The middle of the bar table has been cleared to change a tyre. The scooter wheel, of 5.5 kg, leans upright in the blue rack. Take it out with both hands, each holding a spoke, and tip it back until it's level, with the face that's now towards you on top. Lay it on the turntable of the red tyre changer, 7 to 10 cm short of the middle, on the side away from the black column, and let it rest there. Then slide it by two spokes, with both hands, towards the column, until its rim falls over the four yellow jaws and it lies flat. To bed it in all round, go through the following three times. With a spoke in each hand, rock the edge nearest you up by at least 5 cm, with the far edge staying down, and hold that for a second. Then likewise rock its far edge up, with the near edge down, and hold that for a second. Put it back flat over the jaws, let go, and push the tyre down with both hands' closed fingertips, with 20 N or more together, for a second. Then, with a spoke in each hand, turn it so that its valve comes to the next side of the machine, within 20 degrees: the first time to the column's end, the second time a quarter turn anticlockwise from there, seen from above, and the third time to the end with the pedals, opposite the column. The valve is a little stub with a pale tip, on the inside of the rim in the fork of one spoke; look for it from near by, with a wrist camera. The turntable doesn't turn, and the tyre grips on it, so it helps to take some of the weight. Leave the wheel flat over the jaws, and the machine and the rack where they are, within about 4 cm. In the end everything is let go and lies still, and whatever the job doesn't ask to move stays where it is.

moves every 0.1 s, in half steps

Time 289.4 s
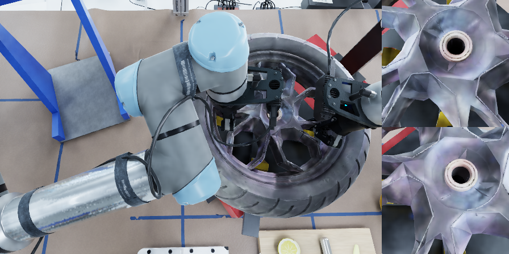C570 R578642299482597514522490597014 L530642307521597508490510401013

R496492500504500502490 L506486500504500498490
R498494500506500502490 L506488500506500498490
R498494502510500500490 L506488502508500498490
R496496502510500500490 L506490502510500496490
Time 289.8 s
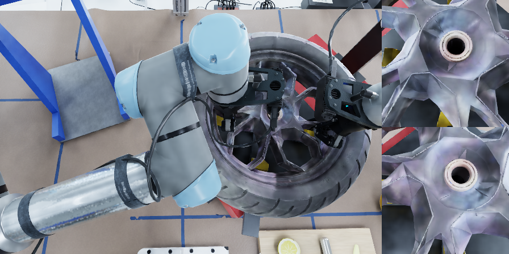C570 R578641299482597516522489597014 L530642307521597509490512401013

R496496500512500500490 L506490502512500496490
R496496502512500500490 L506490502512500496490
R496494500512500500490 L506490502512502496490
R496494502512500500490 L506490502512502496490
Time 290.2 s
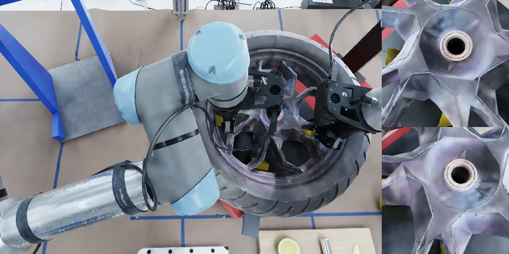C570 R578642299483596520523484596014 L530642307521597514490516402013

R496494502512498500490 L506490502512502496490
R496494502510498500490 L506490502512502496490
R496494500510498500490 L506490502510500496490
R496494500508500500490 L506490502508500496490
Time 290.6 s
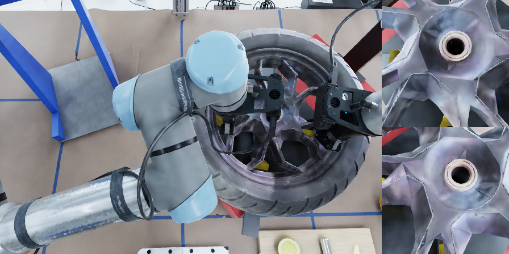C570 R578642300484596524522480596014 L530641307522596517490520402013

R496494500508500500490 L506490502506500496490
R496496500 L506490502506500496490
R496496500 L506490502
R496496500 L506490502
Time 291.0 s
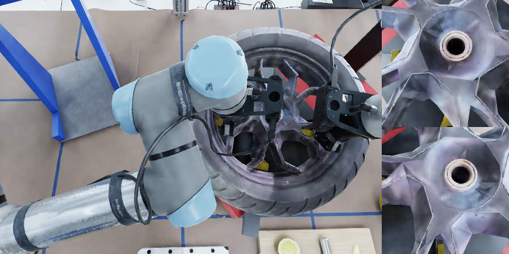C570 R578642299484595526522478595014 L530642307522596519491522403013

R496494500 L506490502
R496494500 L506490502
R496494502 L506490502
R496494502 L504490502
R496496502 L504490502
R496496500 L504492502
R496496500 L506492502
R496496500 L506492502
R496496500 L506492502
R496496500 L506492502
R496496500 L506492502
R496496500 L506492502
R496498500 L504492502
R496498500 L504492502
R496498500 L506492502
R496496500 L504492502
R496496500 L506492502
R496496500 L506492502
R496496500 L506492502
R496496500 L506492502
R496498500502498502490 L504492502504502498490
R496498500504498502490 L506492502
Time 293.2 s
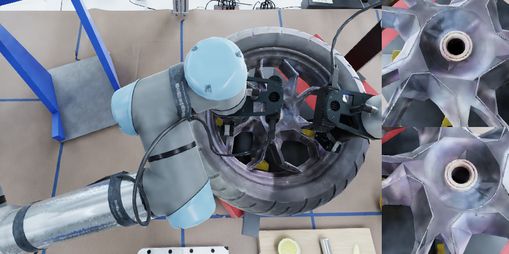C570 R578641300484595527522477595014 L530641307523595520491523403013

R496496500 L504492502
R496498500 L504492502
R496498500 L504492502
R496498500 L504492502
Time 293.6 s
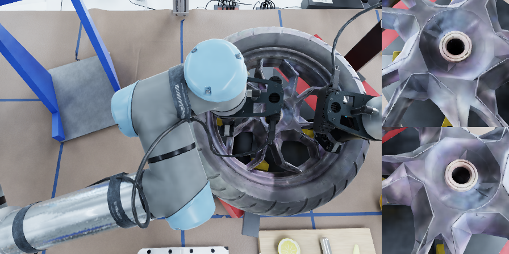C570 R578641300484595528522476595014 L530641307523595521490524403014

R496498500 L504492502
R496498500 L504494502
R496498500 L504494502
R496498500 L504494502
R496498500 L504494502
R496498500 L504494502
R496498500 L504494502
R496498500 L504494502
R496498500 L504492502
R496498500 L504492502
R496498500 L504492502
R496496500 L504492502
R496494502 L504490502
R496490502 L504486504
R496488504 L506484504
R496486504 L506482506
R498484506 L506478508
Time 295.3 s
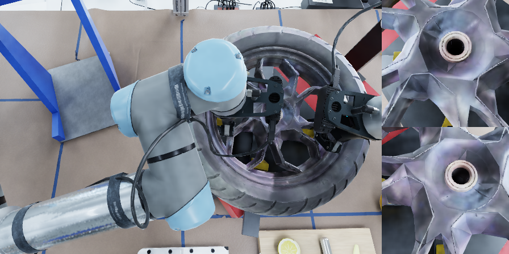C570 R578641300484595528522476595014 L530641307523595521490524403014

R498484506 L506478508
R498484506 L506478508
R498488504 L506480506
R498490504 L504484504
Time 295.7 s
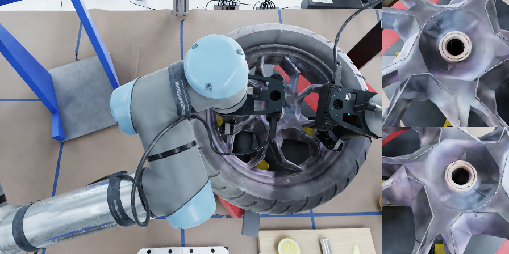C570 R578639300484595528522476595014 L530640307523595521490524403013

R498494502 L504486504
R498494502 L504486504
R498496502498500500490 L506488502500500498490
R498496502496500500490 L506488502498500498490
R498496500492500500490 L506488502494500498490
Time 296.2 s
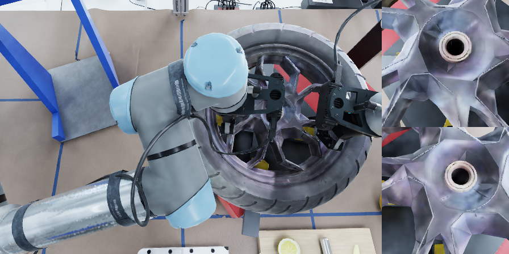C570 R578639300484595527522476595014 L530639307523595521490523403013

R498498500490500502490 L506488502492500500490
R498498500488500502490 L506490502490500500490
R498500500488500502490 L506490502488500500490
R498498500488500502490 L506490502488500500490
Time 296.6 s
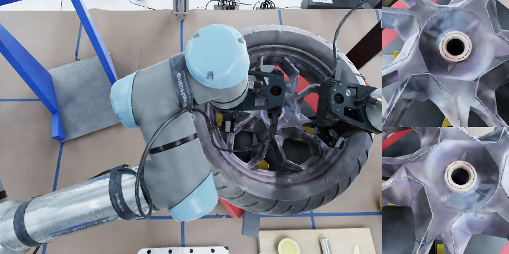C570 R578639300483596523522481596014 L530639307522596517490519402013

R498498500488500502490 L506490502488500500490
R498498502488500502490 L506490502488500500490
R498498502488500502490 L506488502488500500490
R498500502486500503490 L506490502488500500490
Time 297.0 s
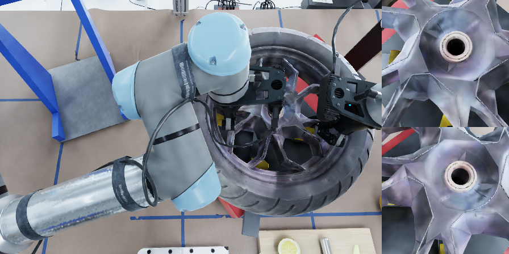C570 R578639300482597518522486596014 L530639307521597512490514401013

R498500500486500503490 L506490502488500500490
R498500500486500503490 L506490502488500500490
R500498500486500503490 L506490502488502500490
R500498500488500502490 L506488502488502500490
